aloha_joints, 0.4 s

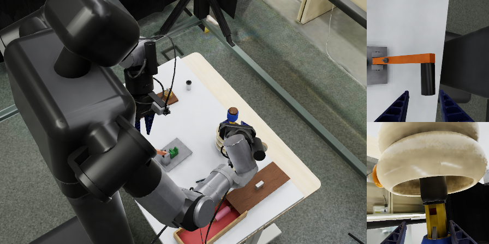R joints -28 -21 20 -68 -74 39 32, 489 -51 138, 48 62 -62, -76 65 6, 47. L joints -27 45 -41 -123 70 82 105, 180 50 201, -24 -48 -84, -93 -14 34, 36. Camera -134 -641 1369, 32 47 -83, 83 -56 0
[-0.469, 0.794, -0.717, -2.154, 1.224, 1.425, 1.839, 0.35, -0.488, -0.370, 0.346, -1.192, -1.290, 0.672, 0.563, 0.45]

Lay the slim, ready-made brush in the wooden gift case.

[-0.469, 0.794, -0.717, -2.154, 1.224, 1.425, 1.839, 0.36, -0.504, -0.584, 0.486, -1.499, -1.050, 0.862, 0.563, 0.46]
